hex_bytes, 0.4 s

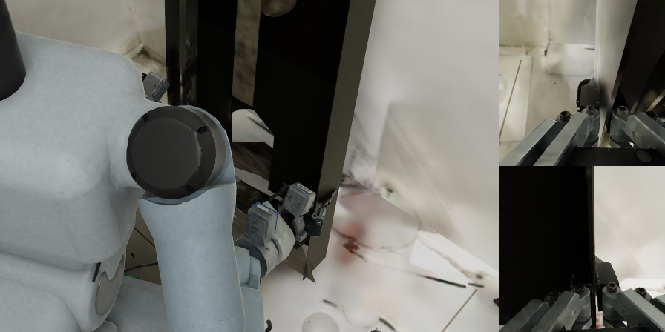R 159 1160 682, 64 31 70, 76 -15 -63, 4. L -134 1216 906, 55 67 51, 76 -14 -63, 4. Camera 1423, 0 84 54, 100 0 0

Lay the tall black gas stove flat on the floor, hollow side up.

A968798247AC9236DBFFF92489882F75B91F734FFF
